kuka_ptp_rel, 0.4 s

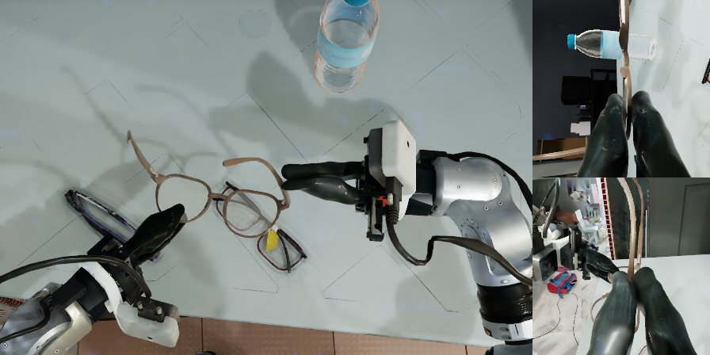R joints -46 -26 10 15 33 28 65, 343 4 214, 17 98 2, 98 -17 -9, 0. L joints -16 44 -4 13 29 -50 -24, 331 123 150, 62 -76 -20, -23 7 -97, 3. Camera 158 48 847, 29 -3 -96, -9 -100 0

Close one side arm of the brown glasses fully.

R: PTP_REL {A1 -2.20, A2 0.61, A3 4.15, A4 -1.81, A5 -3.73, A6 3.87, A7 -5.07}
L: PTP_REL {A1 -2.53, A2 2.47, A3 1.04, A4 -8.00, A5 11.32, A6 2.34, A7 -0.52}
L: GRIP(0.0)
